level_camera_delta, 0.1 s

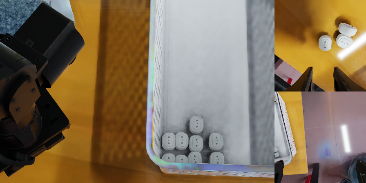R 324 470 162, 12 89 43, 96 0 -26, 90. L -137 718 184, -2 100 -3, 80 3 59, 26. Camera 770, 0 94 34, 100 0 0

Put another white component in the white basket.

R500500500 L502507506503497499499
